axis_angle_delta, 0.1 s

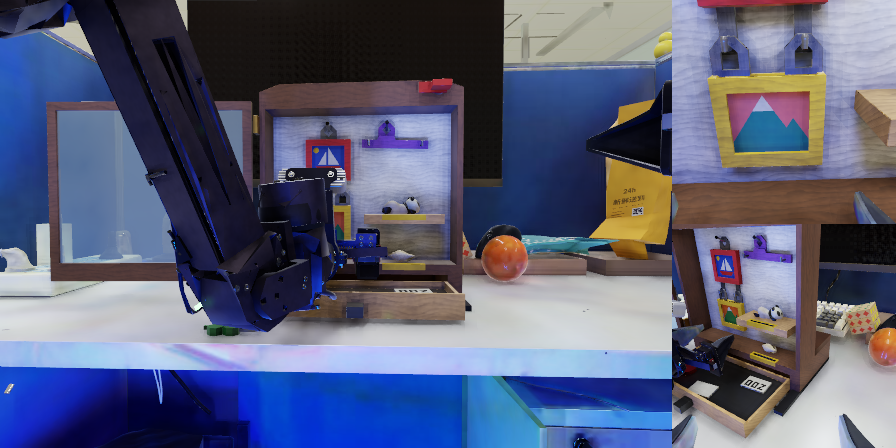R 325 -261 175, 88 47 -1, 47 -88 0, 67. L 541 0 78, 99 -10 8, -10 -100 0, 83. Camera -39 -17 124, 100 0 -3, 0 -100 0

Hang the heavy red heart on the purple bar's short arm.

right position: 0.0 0.0 0.0; gripper: 6.7
left position: -2.7 0.0 0.2; rotation: 0.39 0.90 -0.19 5.7; gripper: 7.3
